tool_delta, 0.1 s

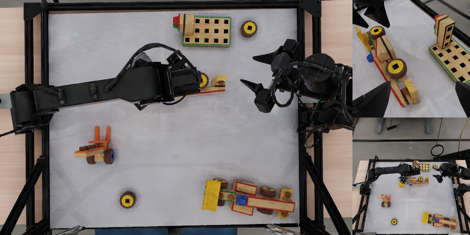R 193 655 125, -72 61 33, 49 10 87, 65. L -41 721 119, 6 95 31, -78 24 -58, 79. Camera 858, 0 100 0, 100 0 0

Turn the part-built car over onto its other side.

R500500500500500500501 L523521490505472540501
